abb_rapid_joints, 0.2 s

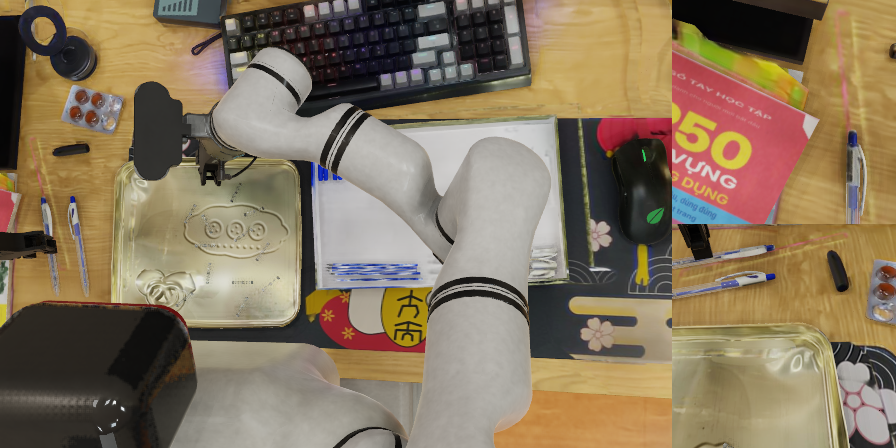R joints 56 116 -121 -70 -118 -66 144, 301 104 19, 0 50 -86, 100 2 1, 2. L joints -7 -63 116 121 -64 -84 -54, 178 327 35, 0 0 -100, 20 -98 0, 24. Camera 141 -208 854, 8 16 -98, 1 -99 -16
T_ROB_R: MoveAbsJ [56.4,116.3,-121.4,-70.4,-118.4,-65.6,144.1], vmax, fine, tool0;
T_ROB_R: g_MoveTo 2.1;
T_ROB_L: MoveAbsJ [-7.3,-63.4,116.0,121.5,-64.0,-83.5,-54.4], vmax, fine, tool0;
T_ROB_L: g_MoveTo 24.1;

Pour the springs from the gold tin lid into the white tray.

T_ROB_R: MoveAbsJ [56.4,116.4,-121.4,-70.4,-118.4,-65.5,144.0], vmax, fine, tool0;
T_ROB_R: g_MoveTo 0.0;
T_ROB_L: g_MoveTo 24.3;
